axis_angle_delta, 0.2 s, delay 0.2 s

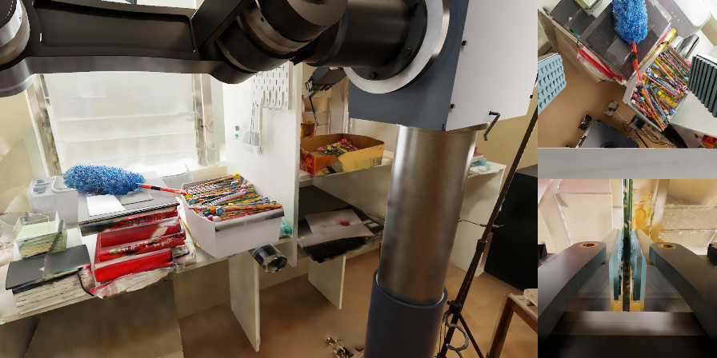R 571 -190 447, 86 -20 -47, -21 -98 4, 6. L 297 493 616, 55 -2 -84, 50 -79 34, 84. Camera -302 599 517, 78 -54 -33, -57 -82 0

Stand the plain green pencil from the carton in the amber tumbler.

right position: 7.3 -5.3 2.0; rotation: 0.01 -1.00 -0.02 13.0; gripper: 0.2
left position: 0.0 0.0 0.0; rotation: 0.79 0.61 -0.06 0.1
